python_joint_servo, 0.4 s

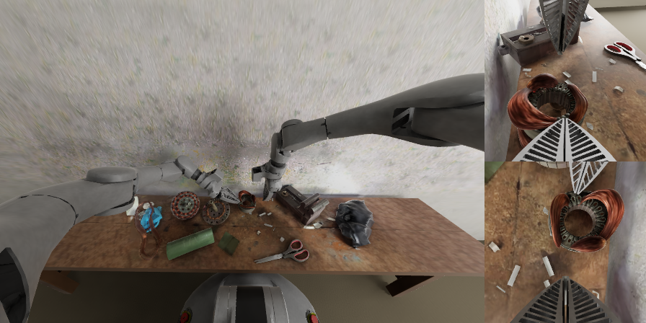R joints 56 -33 -120 -103 48 -49 38, 524 -89 103, 12 8 -99, 99 8 13, 3. L joints -18 35 100 -42 -53 -23 -73, 537 58 66, -12 -78 -61, -99 15 0, 0. Base. Camera 42 26 638, 84 1 -54, 1 -100 0
right.servo_j([0.983, -0.571, -2.103, -1.798, 0.840, -0.857, 0.671])
right.gripper.move(0.003)
left.servo_j([-0.319, 0.604, 1.741, -0.732, -0.925, -0.394, -1.269])
left.gripper.move(0.000)
base.move(0.000, 0.000, 0.000)

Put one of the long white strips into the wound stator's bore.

right.servo_j([0.973, -0.529, -2.081, -1.766, 0.854, -0.871, 0.668])
right.gripper.move(0.001)
left.servo_j([-0.316, 0.601, 1.742, -0.728, -0.924, -0.395, -1.267])
